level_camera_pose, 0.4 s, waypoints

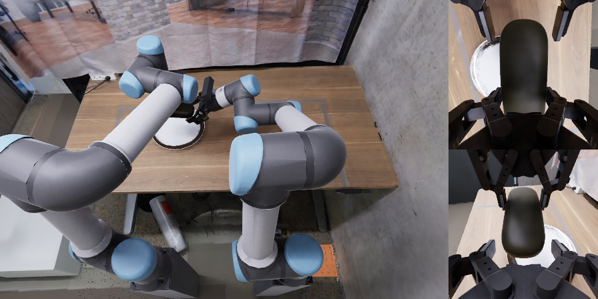R -154 819 675, -82 57 9, 11 0 99, 85. L -240 804 684, -1 100 -1, -11 -1 -99, 64. Camera 1042, -2 86 52, 100 2 0
R461705419418557509511500599085 L440701421499600499489499401064

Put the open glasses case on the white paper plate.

R461705419419557509511500599073 L440701421499600499489499401024
